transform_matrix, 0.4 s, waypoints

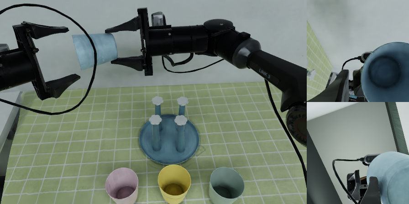R 438 117 311, 2 100 -6, -31 -5 -95, 58. L 403 213 319, 69 -70 -18, 26 1 97, 97. Camera 10 31 573, 69 1 -72, -2 -100 -4
right matrix: 0.949 -0.314 0.023 0.438 -0.040 -0.049 0.998 0.117 -0.312 -0.948 -0.059 0.311; gripper: 0.058
left matrix: 0.678 0.256 0.689 0.403 0.712 0.005 -0.702 0.213 -0.183 0.967 -0.179 0.319; gripper: 0.097

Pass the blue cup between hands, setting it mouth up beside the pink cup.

right gripper: 0.053
left matrix: 0.676 0.254 0.692 0.414 0.715 -0.001 -0.699 0.192 -0.177 0.967 -0.182 0.316; gripper: 0.095
